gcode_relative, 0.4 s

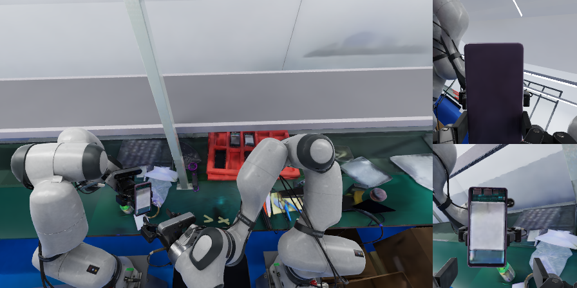R 159 169 326, 73 62 -28, 47 -76 -45, 89. L 208 231 316, -64 -67 38, -50 73 46, 65. Camera -126 -64 1104, 62 -1 -78, -3 -100 -1

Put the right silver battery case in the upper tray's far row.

T1 G91 G1 X-0.4 Y-0.1 Z-0.1 A-0.2 B-0.1 C0.1 S88.9
T2 G91 G1 X0.9 Y0.4 Z-1.2 A0.0 B0.2 C0.0 S24.9
